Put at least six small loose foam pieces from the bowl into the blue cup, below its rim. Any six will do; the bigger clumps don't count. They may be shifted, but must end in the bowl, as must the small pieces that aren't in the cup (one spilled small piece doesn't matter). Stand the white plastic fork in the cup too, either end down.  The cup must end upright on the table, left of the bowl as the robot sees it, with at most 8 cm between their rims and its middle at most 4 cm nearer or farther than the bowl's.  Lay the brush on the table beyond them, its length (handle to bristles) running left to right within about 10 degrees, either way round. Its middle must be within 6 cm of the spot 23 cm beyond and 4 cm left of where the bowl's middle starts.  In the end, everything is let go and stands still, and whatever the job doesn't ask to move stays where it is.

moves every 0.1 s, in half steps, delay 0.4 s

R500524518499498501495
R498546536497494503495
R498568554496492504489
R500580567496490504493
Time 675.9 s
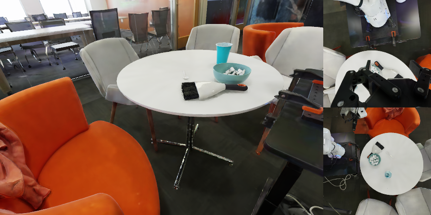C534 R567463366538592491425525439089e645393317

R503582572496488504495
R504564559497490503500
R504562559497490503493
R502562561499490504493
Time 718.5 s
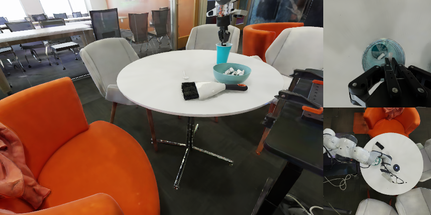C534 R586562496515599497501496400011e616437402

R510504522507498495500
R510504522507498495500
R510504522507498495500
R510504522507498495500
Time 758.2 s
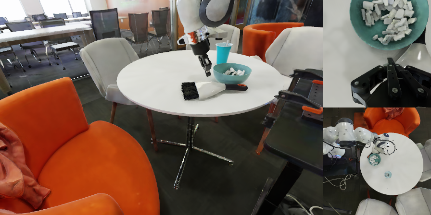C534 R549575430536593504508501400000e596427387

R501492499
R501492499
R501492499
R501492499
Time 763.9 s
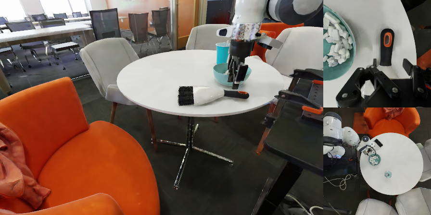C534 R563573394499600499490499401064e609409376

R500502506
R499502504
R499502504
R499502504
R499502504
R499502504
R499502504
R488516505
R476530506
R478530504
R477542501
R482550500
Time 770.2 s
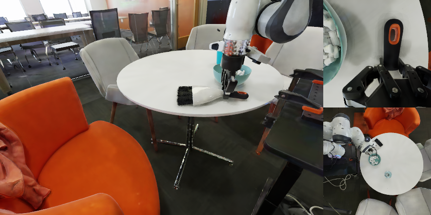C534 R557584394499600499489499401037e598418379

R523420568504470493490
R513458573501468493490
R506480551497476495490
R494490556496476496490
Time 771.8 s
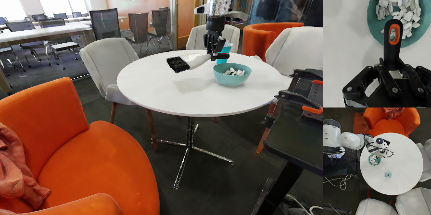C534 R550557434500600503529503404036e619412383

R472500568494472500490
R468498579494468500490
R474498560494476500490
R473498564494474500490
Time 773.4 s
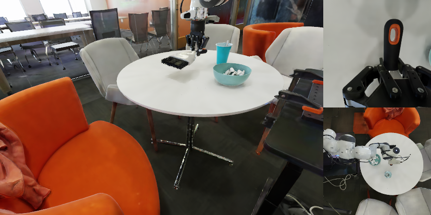C534 R540563475499600502567502425036e616438403

R483532507500492500490
R485526505499492501490
R485520505499494501490
R486516504500494503490
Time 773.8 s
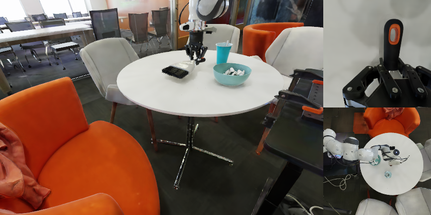C534 R540576475500600500568499427036e613448406

R486514504501494501490
R487512502501494501490
R486512501500494500490
R486510501
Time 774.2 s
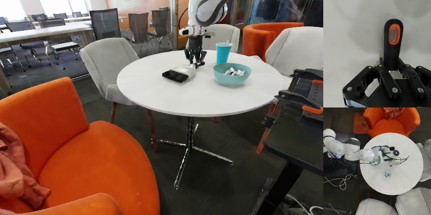C534 R539582476501600499569499428037e612453407

R486506501
R487504499
R489504498
R491504498
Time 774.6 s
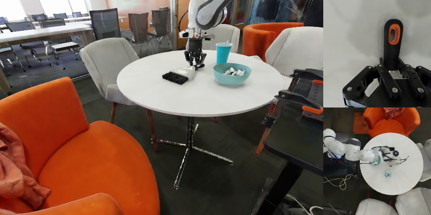C534 R539585476501600500569500428037e611455408

R491504498
R493504496
R493504496
R494504495
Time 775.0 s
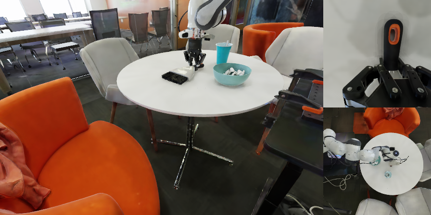C534 R539585476500600500569500428037e611455408

R494504495
R494504495
R494504495
R494504495
R494504495
R495504493
R497504495
R498504493
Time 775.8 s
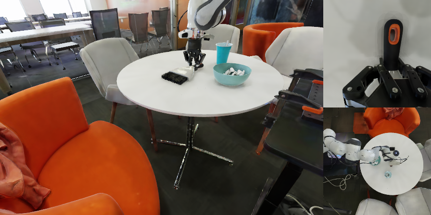C534 R538585477500600501570500429037e610455407

R498504493
R498504493497500500524
R498504493497500500524
R498504493497500500524
R497502495497500500518
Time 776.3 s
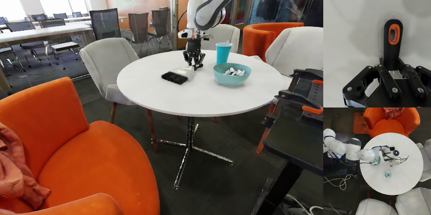C534 R538585477501600501571500429037e610456407

R497496497499500501510
R497494500
R500492500
R500492500
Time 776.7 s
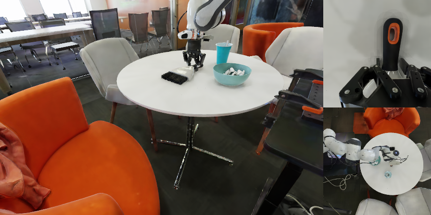C534 R538586476501600500571500429055e610456407

R500492500
R499492499
R499492499
R499492499
R499492499
R499464499
R499434499
R512392508
R528360511494500498500
R562354523490500494492
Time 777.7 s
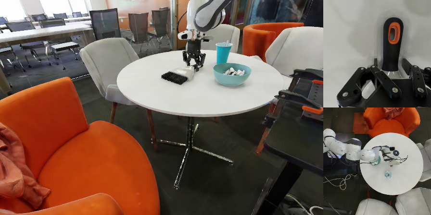C534 R538586476501600500571500430061e610456407

R591360533488500492492
R608376544487500491493
R612390548487500491500
R598416546487500494492
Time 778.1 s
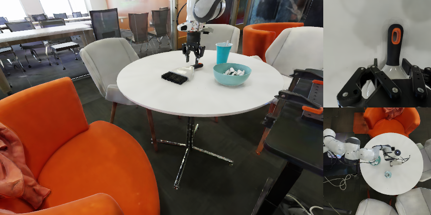C534 R538574481500600502571501429060e611451406

R583436542488500495492
R573452538487500497493
R551468524489500498500
R551480529489500498500
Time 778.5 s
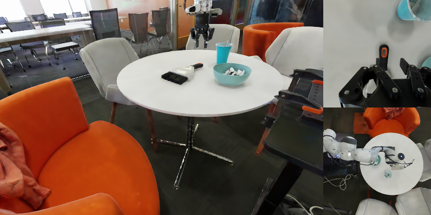C534 R553556491505600498571496429052e617442405

R552494532490502496500
R553502536490502496500
R550504534491502498500
R541506529492502501500
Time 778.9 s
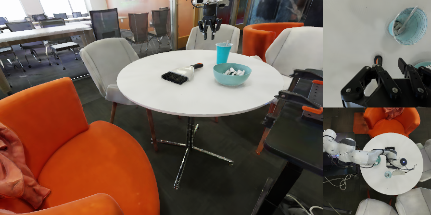C534 R564548498508600496571492430044e620442406

R534504522492502501500
R528504517492502501500
R525502514493502499500
R522504511494502500500
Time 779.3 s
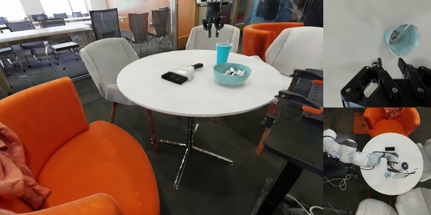C534 R571547503510599493570488430044e620446407

R520504510494502500500
R520502507494502500500
R520502507493502499500
R517502505493502499500
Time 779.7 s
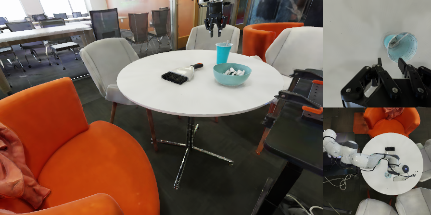C534 R575547506510599492570487430044e620449408

R511502502494502500500
R507504498
R505502497
R505502494
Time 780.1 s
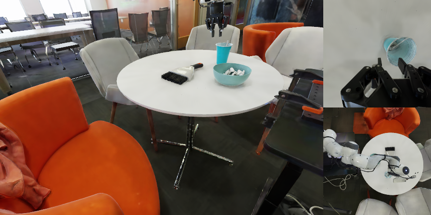C534 R577547508510599492570487430044e620451409

R505500494
R505500494
R505500494
R505500494
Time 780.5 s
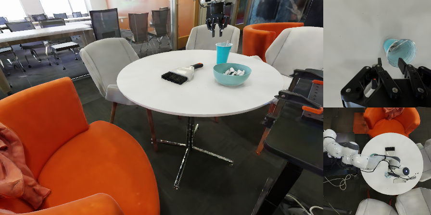C534 R578548509510599491570487430044e620453409

R507502493
R507502493
R507502495
R505500497
R505500497
R505500497
R504502496
R504502496
R505524497
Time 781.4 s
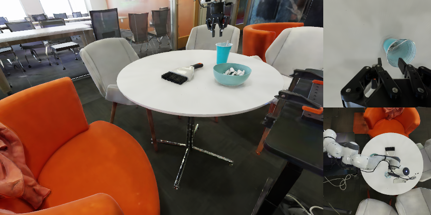C534 R578548509510599491570486430044e620453409

R508544497
R507542498
R507548501
R504546504
R506544505
R505540507
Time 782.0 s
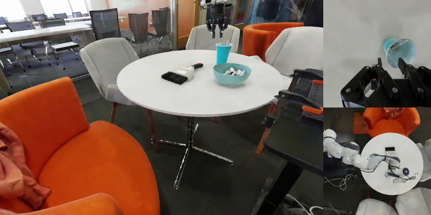C534 R578550508510599489570485430044e620454410

R505534507
R503528505
R503524505
R503522505
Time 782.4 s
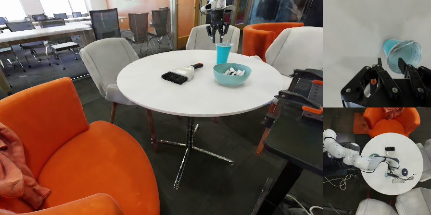C534 R579557507510599488570484430044e620457410

R506522505
R506522505
R506518505
R503512505
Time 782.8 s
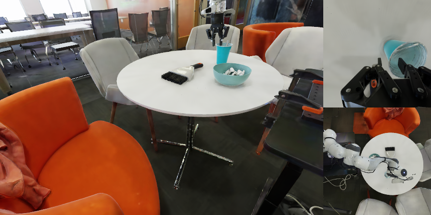C534 R579561507510599488570485430044e620459411

R503508505
R503504505
R503504505
R505504507
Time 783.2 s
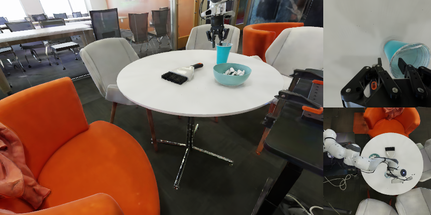C534 R580563507510599488570485430044e620460411

R503504505
R503504505
R503504505
R505504507
R505504507
R504504504
R504504504
R504504504
R504504504501500499460
R503504503501500499460
R503504503501500499460
R503502503501500499467
R504502504501500499476
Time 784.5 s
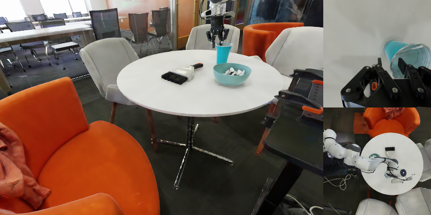C534 R580564507510599489570485430043e620461411

R504502504501500499486
R504502504501500499491
R504502504501500499491
R504502504501500499491
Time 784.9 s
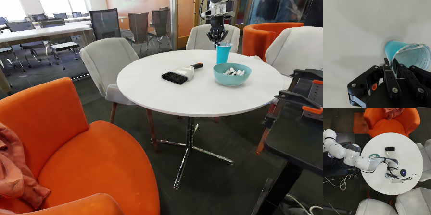C534 R580564507510599489570485430012e620461411

R504502504
R503502503
R503502503
R501502501
R499474499
R496446496
R473416473
R454392446
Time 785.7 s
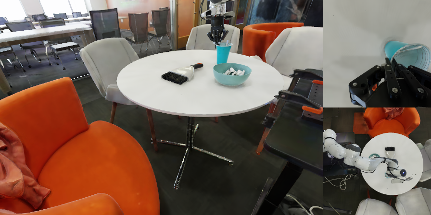C534 R580564507510599489570485430009e620460411

R440408417
R437434396494502498491
R442462387494504498491
R461482405494504498491
R463490409496504499491
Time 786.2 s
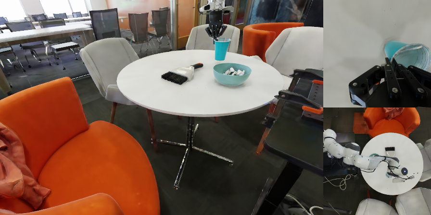C534 R575555508509599492571488430009e619456410

R459490408497506500491
R450486403497506500491
R461482415
R458480412
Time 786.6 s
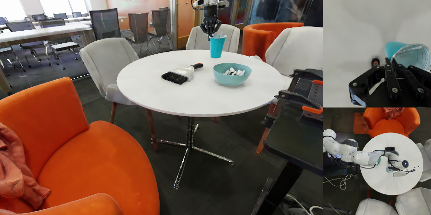C534 R565550498511599491571486431009e618446407

R453480411
R447480403
R461482417
R461482415
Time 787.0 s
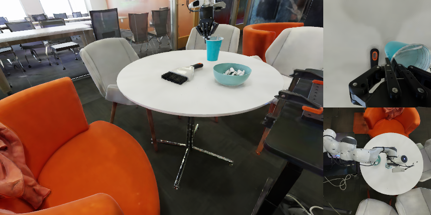C534 R558551489511599490571485431009e616442405

R459482410
R451482404
R464482417
R465482413
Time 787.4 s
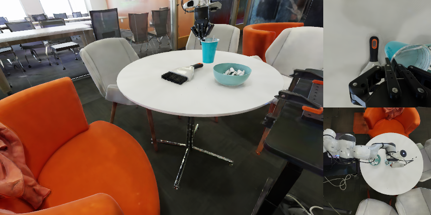C534 R549551480511599490571485431009e614438402

R466482409
R461482399
R473482412
R476482407
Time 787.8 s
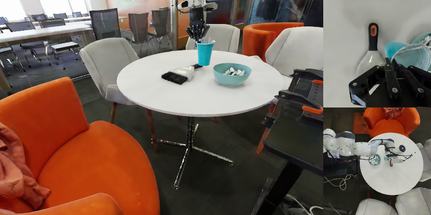C534 R542551472511599490571485431009e612436401

R480484402
R481484395
R487486385
R495486378
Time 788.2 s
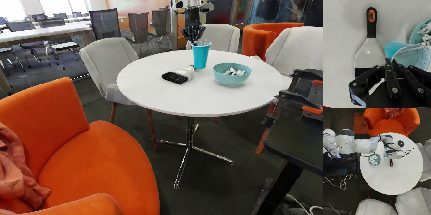C534 R534551461511599490571485431009e610432398

R504486389
R521488388
R535488387
R543488394
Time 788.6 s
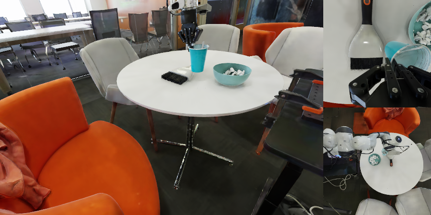C534 R529551450510599489571485431009e608429395

R551490391
R557492387
R557492396
R556502400
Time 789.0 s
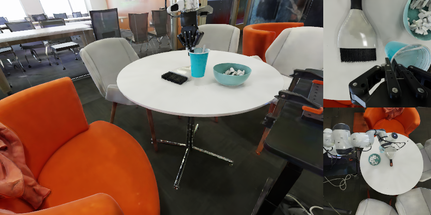C534 R528553437510599489571485431009e608424391

R554508409
R548508425
R541512438
R537514452
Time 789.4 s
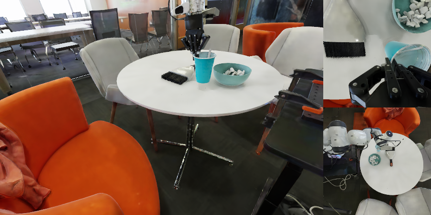C534 R531554426510599489571485431009e610419388

R533516463
R531510471
R527504478
R522498484
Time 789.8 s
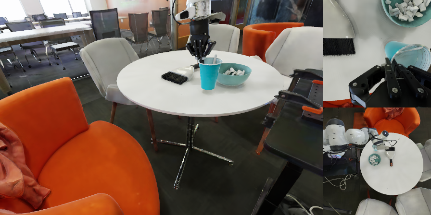C534 R535558416510599488571484431009e611416385

R520502486
R519508487
R519512487
R518518486
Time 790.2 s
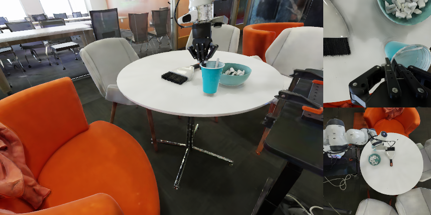C534 R537560414510599487570484431009e611416386

R515520484
R513522482
R512516484
R510510485
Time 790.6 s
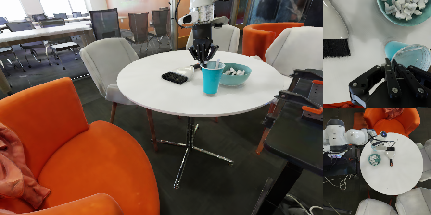C534 R538561414510599488570485430009e611417386

R510504485504502498532
R509502487504502498532
R510502485504502498531
R510502485503502497522
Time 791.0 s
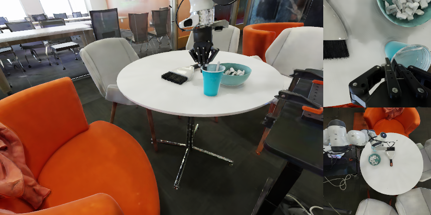C534 R538564414510599488570484430009e610418387

R510502485503502497514
R512502487503502497505
R512502487
R512502487
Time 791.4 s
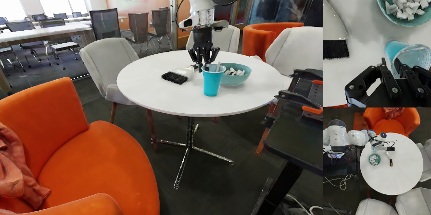C534 R538564414510599488570485430031e610418387

R510502485
R510500485
R510500485
R511500488
R511500488
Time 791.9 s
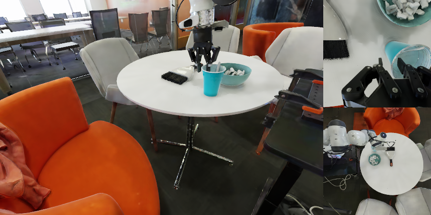C534 R538564414510599488570485430041e610418387

R509500490
R509500490
R508498491
R507498493
R507496493
